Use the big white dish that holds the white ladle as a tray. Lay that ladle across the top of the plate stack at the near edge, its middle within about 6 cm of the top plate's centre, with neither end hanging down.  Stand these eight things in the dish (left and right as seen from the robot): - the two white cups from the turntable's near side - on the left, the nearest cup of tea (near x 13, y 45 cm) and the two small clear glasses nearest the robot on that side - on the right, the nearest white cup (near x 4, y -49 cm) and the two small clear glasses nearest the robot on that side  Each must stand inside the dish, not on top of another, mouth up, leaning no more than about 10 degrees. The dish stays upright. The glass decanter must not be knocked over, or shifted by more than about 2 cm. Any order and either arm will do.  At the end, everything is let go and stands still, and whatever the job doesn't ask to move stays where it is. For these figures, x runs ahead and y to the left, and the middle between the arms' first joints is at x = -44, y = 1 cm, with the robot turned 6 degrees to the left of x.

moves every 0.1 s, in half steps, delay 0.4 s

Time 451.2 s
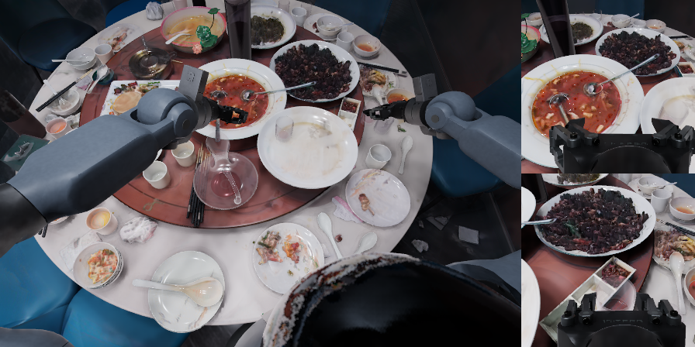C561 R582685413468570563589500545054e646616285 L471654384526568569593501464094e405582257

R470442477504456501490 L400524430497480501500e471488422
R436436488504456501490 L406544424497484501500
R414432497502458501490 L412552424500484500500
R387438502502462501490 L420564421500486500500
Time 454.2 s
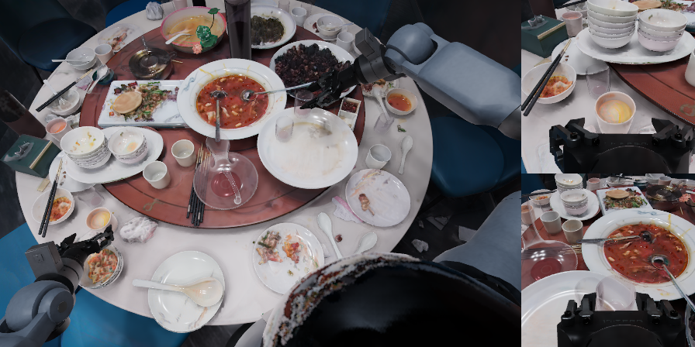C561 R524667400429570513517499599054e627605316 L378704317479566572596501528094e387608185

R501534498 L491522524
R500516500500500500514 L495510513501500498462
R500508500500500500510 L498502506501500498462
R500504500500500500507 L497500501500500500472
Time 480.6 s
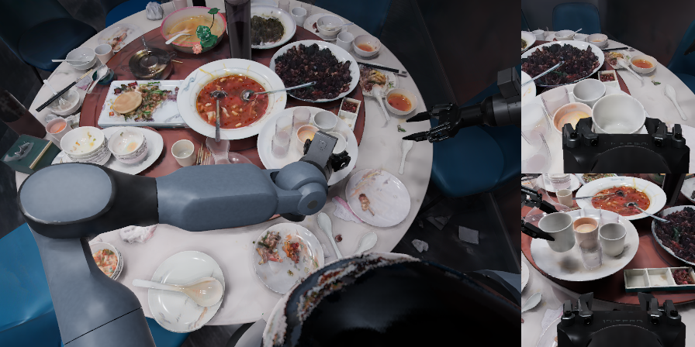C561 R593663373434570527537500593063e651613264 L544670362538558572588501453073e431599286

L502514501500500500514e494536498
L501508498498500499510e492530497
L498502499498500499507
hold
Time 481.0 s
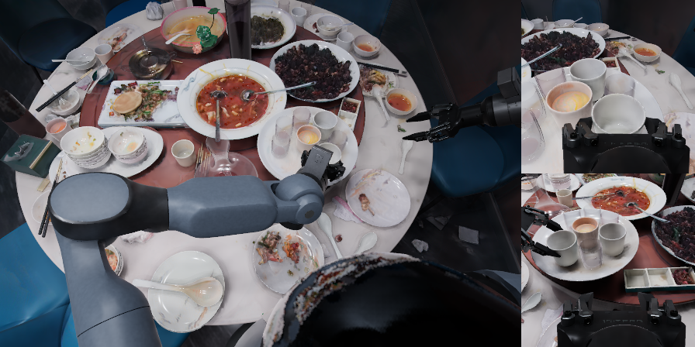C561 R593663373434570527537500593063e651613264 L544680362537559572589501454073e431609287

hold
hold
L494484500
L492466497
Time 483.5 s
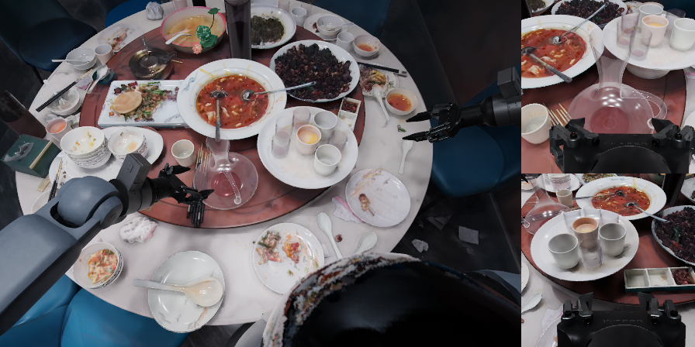C561 R593663373434570527537500593063e651613264 L452676344549569553573501432094e385600224

L408542586499500504500
L431534563499500502500
L450528544
L474516520
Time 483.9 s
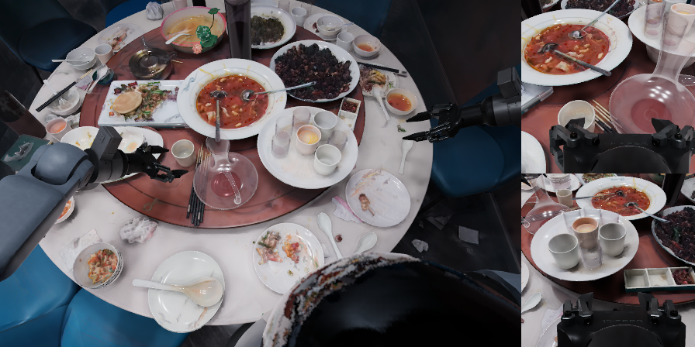C561 R593663373434570527537500593063e651613264 L434683362552570548568501426094e389601239

L492508506
hold
L503504499
L503504499
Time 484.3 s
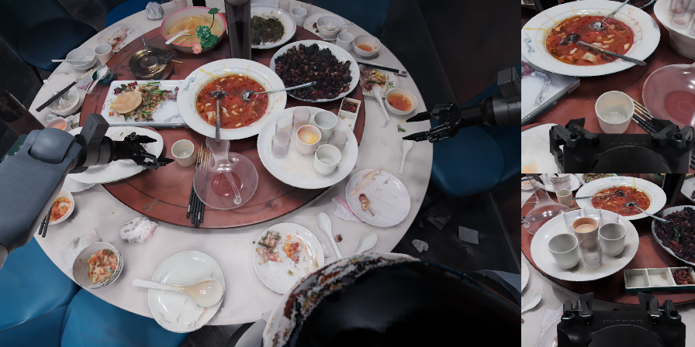C561 R593663373434570527537500593063e651613264 L424688371551571548568501427094e393604250

L503504499
hold
hold
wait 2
L508512507
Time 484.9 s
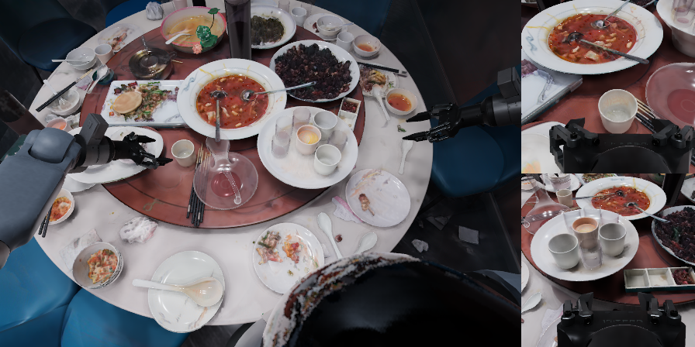C561 R593663373434570527537500593063e651613264 L424688371551571548568501426094e394605251

L516522514
L530538523498502499500
L537546532
L535546534
L528540529
L517526525
L515518518
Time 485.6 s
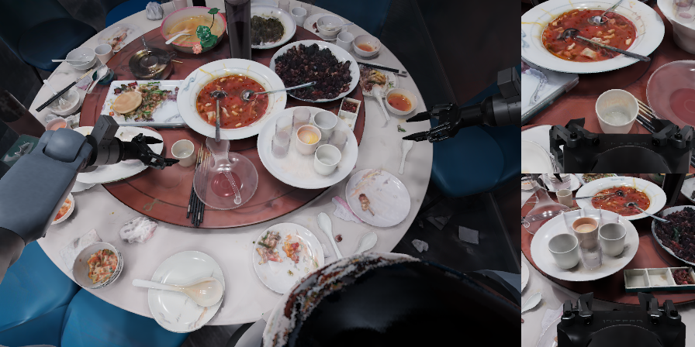C561 R593663373434570527537500593063e651613264 L430696375552572547567500425094e396609256

L504506512502500501462
L500500506502500501462
L499498504500500500472
L499498502500500500485
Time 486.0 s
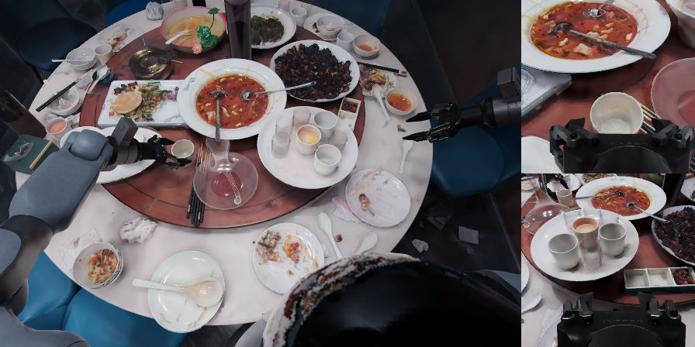C561 R593663373434570527537500593063e651613264 L434703380552572547567500425094e400613262

L499498502500500500485
L499498502500500500485
L499482502
L500466500
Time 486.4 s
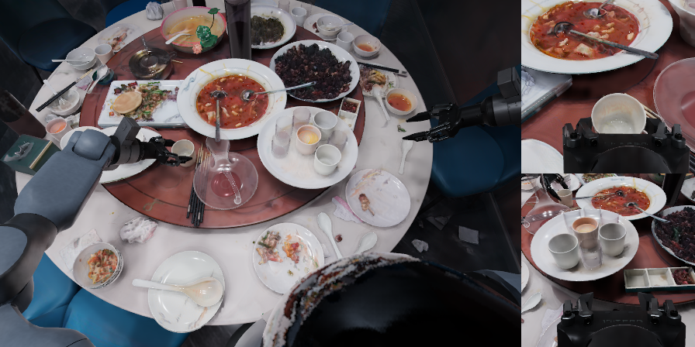C561 R593663373434570527537500593063e651613264 L435703380552572546566500425072e401613263

L501440503
L499428502
L507408505
L511398504
L531382509
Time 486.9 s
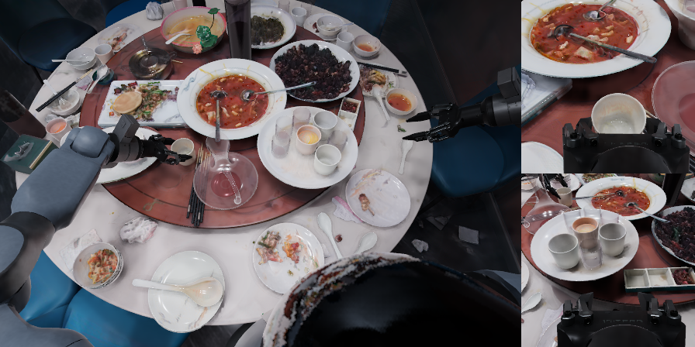C561 R593663373434570527537500593063e651613264 L434698380552572546566500425072e400610262

L547378512
L572384517e511454500
L589396519e518458510
L608414513503506499490
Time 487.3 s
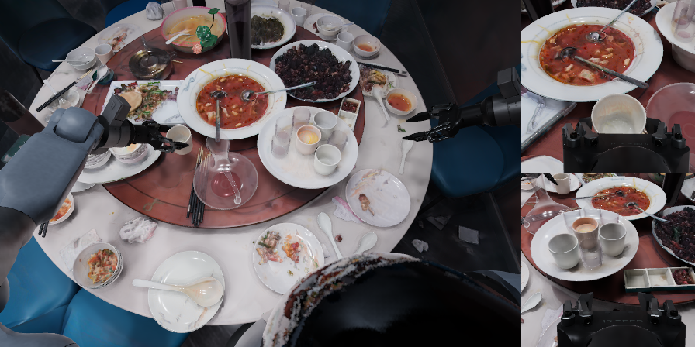C561 R593663373434570527537500593063e651613264 L437679381551572546567500426072e400601260

L613424510503506499490
L620452496500506500490
L629470484502506501490
L628498463500502500490e516466502
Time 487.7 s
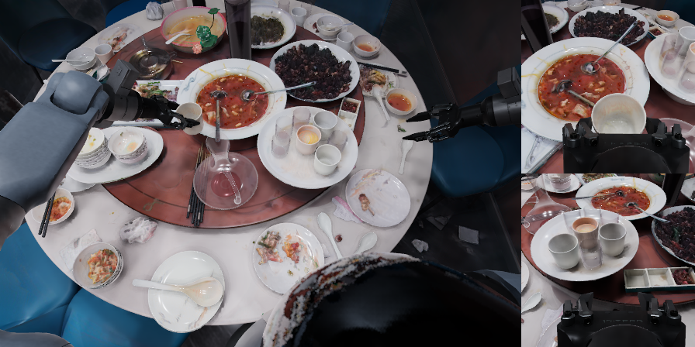C561 R593663373434570527537500593063e651613264 L453659384552572546566500425072e403593261

L627514447500498500490e514464496
L621520435499490502490
L622516427497482501490
L625506423500474500490e520468503
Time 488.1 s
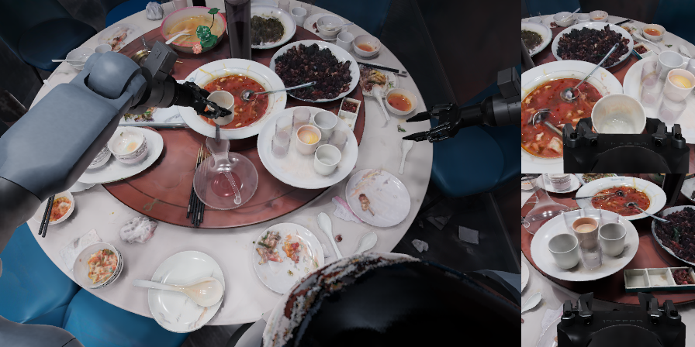C561 R593663373434570527537500593063e651613264 L477652383553571547566500425072e406588263

L622506425500468500490e542452519
L616520431499472502490
L606528442499474502490
L575528461499482502490
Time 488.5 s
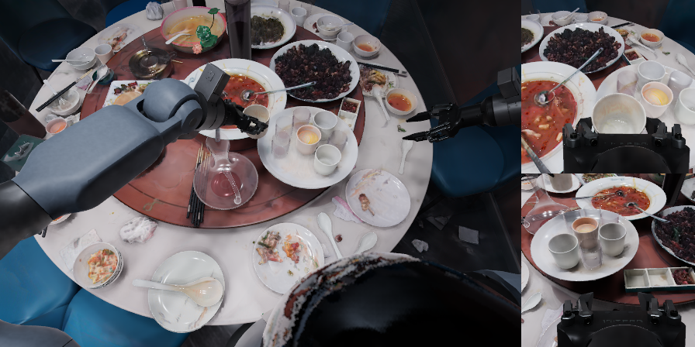C561 R593663373434570527537500593063e651613264 L499655372544571555578500438072e410583264

L556524475500492500490
L519512494
L510502495
hold
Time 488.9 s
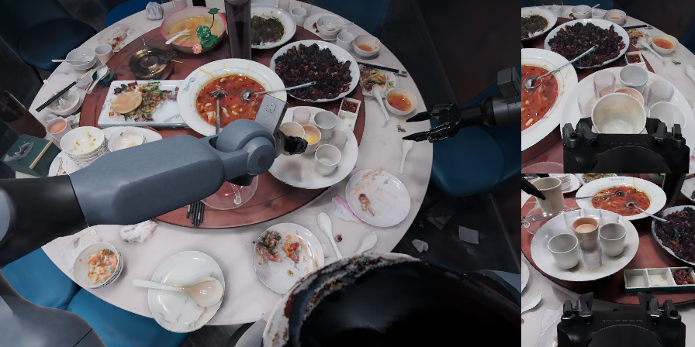C561 R593663373434570527537500593063e651613264 L520660361532572562589500454072e419579270

hold
hold
hold
hold
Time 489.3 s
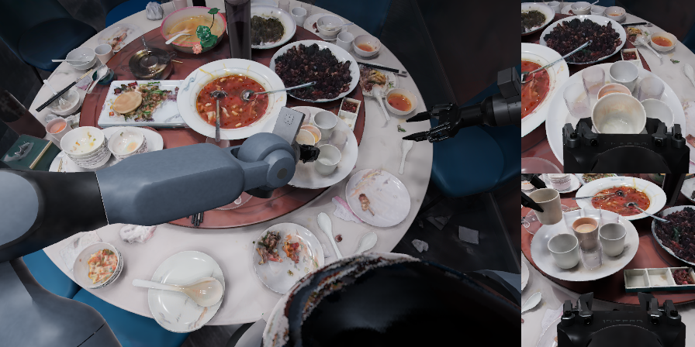C561 R593663373434570527537500593063e651613264 L522662360530572563590500456072e422579274

hold
L500516500
L500534500
L499562497
L501574496e496560524
L501576496e494568523
L501570496500500500490
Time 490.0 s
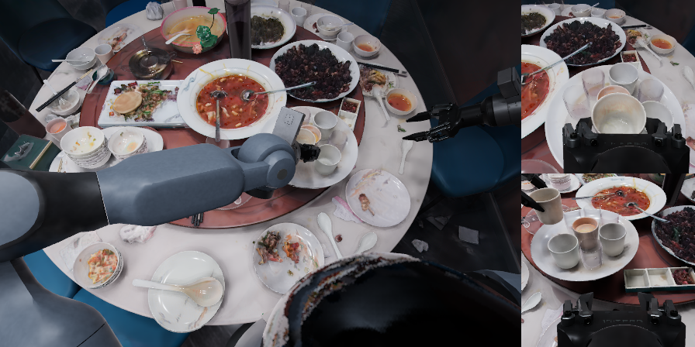C561 R593663373434570527537500593063e651613264 L522664360531571564590500456072e422582275

L497548501
L499536496
L503514499499500502514e496530505
L500508500497500501510e495526502
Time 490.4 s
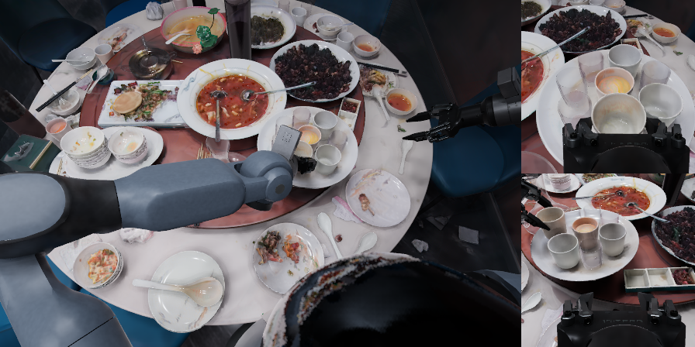C561 R593663373434570527537500593063e651613264 L522677360531570564590501456072e421591278

L502502501498500499507
L497502503
hold
hold
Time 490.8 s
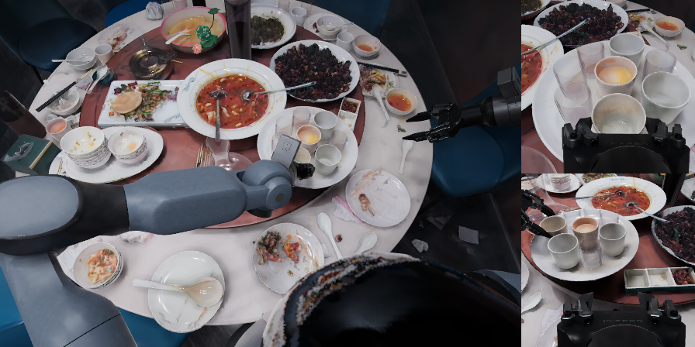C561 R593663373434570527537500593063e651613264 L523681360530571564590501456080e421595279

L499486497
L499470497
L494444494
L488434487e475486476
L479448469503498499500e464496470
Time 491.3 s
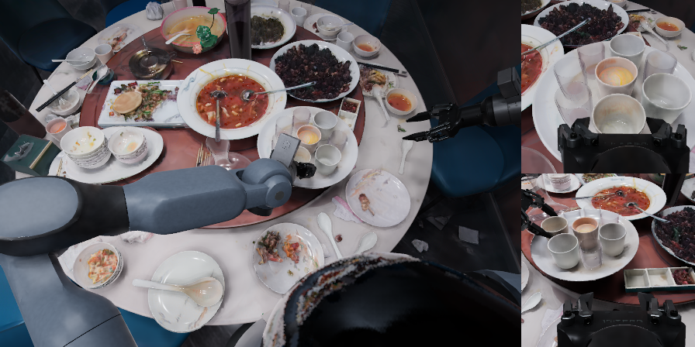C561 R593663373434570527537500593063e651613264 L523681360530572563590501456081e420595279

L472472454
L480468442
L487448447502500501500
L486438438504500499500
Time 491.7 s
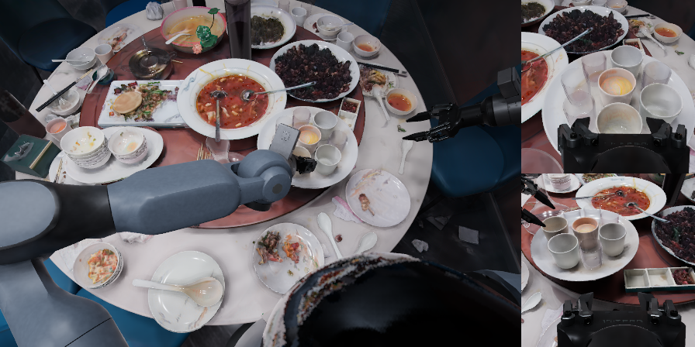C561 R593663373434570527537500593063e651613264 L520670357529571564591501458081e417592275

L477442426504498499500
L483454441
L492466457
L495482479
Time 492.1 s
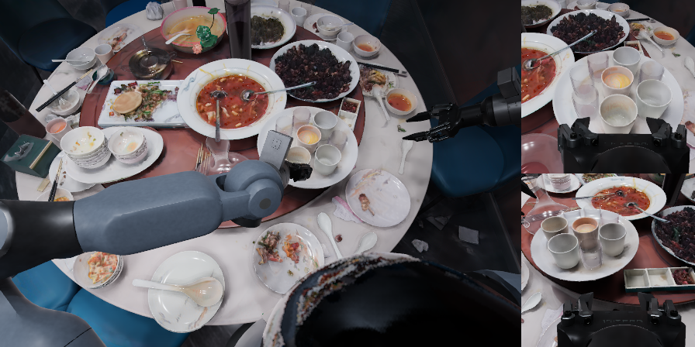C561 R593663373434570527537500593063e651613264 L515662346529571565591500459081e410588267

L498492493
hold
hold
hold
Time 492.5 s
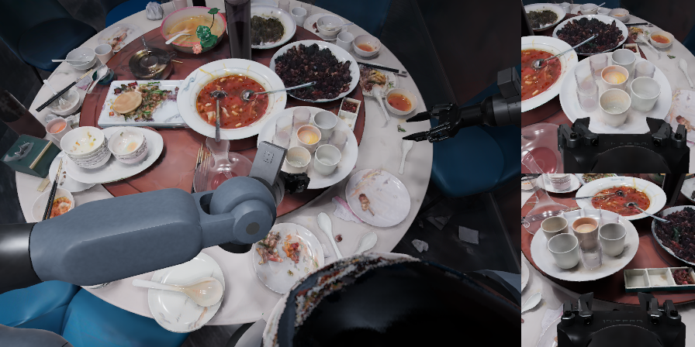C561 R593663373434570527537500593063e651613264 L512654337529570566591500459081e406584261

hold
hold
hold
hold
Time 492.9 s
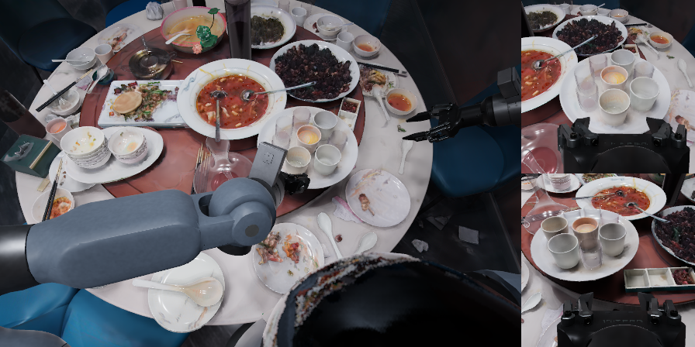C561 R593663373434570527537500593063e651613264 L512654337529570566591501459081e406584260

hold
hold
hold
hold
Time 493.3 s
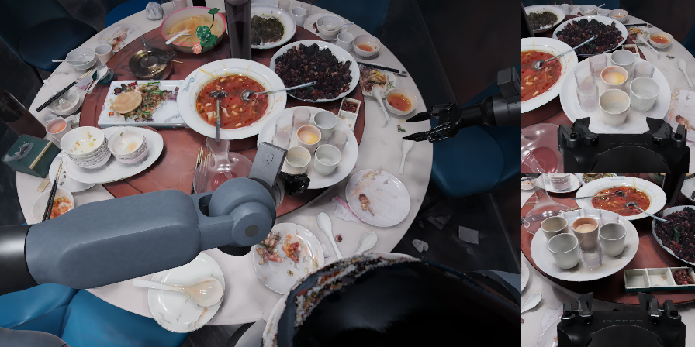C561 R593663373434570527537500593063e651613264 L512654337529570566591501459081e406584260

hold
hold
hold
hold
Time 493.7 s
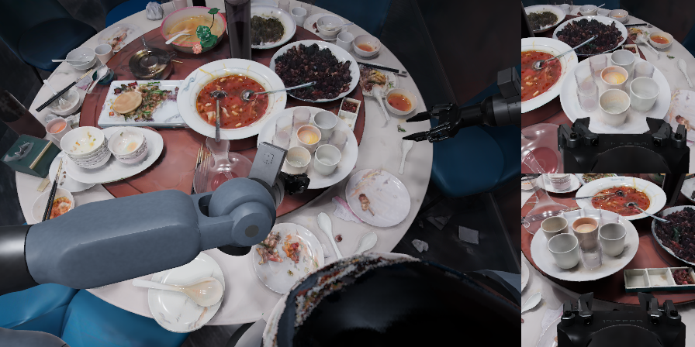C561 R593663373434570527537500593063e651613264 L512654337529570566591501459081e406584260

done
